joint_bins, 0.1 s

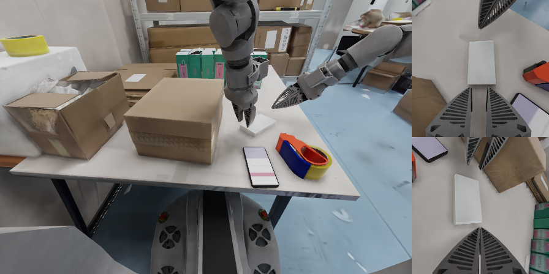R joints 22 -46 -147 -40 51 65 50, 380 -264 822, 27 62 -74, 69 41 60, 0. L joints -53 -6 138 -85 -147 39 0, 275 -116 824, 28 -23 -93, -80 -59 -9, 33. Base. Camera -233 27 1162, 78 0 -63, -1 -100 -2

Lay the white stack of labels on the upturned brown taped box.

125 129 128 129 126 129 125 0 130 128 129 127 128 125 129 72 128 128 128
